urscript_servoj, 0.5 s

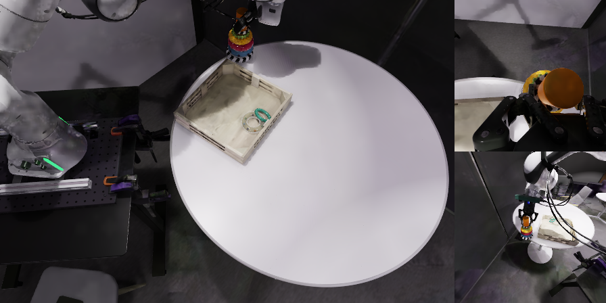R joints 18 52 10 -72 23 111 60, 589 407 132, -36 37 -86, 71 70 0, 59. Camera 469 -437 826, 4 45 -89, 100 -8 0
servoj([0.3210, 0.8991, 0.1806, -1.2510, 0.4031, 1.9368, 1.0487])
rq_move(85)

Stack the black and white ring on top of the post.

servoj([0.3234, 0.8928, 0.1760, -1.2604, 0.4036, 1.9383, 1.0582])
rq_move(35)
